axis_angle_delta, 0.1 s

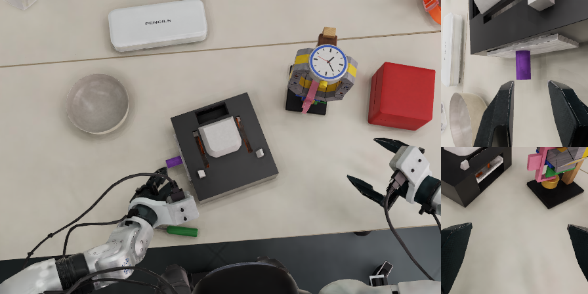R 239 -258 112, 63 63 -45, 70 -71 -1, 82. L 262 104 54, 69 -37 -62, -71 -15 -69, 29. Camera 93 22 938, 24 -3 -97, -12 -99 0

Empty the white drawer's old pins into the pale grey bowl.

right rotation: 0.38 -0.73 0.57 0.2; gripper: 8.3
left position: 0.4 0.4 0.1; rotation: 0.53 -0.75 0.40 0.8; gripper: 3.0
